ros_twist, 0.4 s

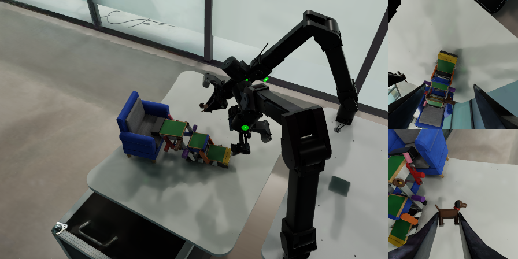R 468 -103 86, 57 43 -70, 40 -89 -22, 39. L 301 57 146, 25 -1 -97, -46 88 -13, 93. Camera 58 757 1024, 32 -58 -75, -88 -48 0

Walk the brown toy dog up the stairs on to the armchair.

right_twist: {linear: {x: -0.142, y: 0.001, z: 0.047}, angular: {x: 0.25, y: 0.05, z: 0.08}}
right_gripper: {position: 0.000}
left_twist: {linear: {x: -0.021, y: 0.004, z: 0.042}, angular: {x: -0.23, y: 0.16, z: 0.39}}
left_gripper: {position: 0.087}
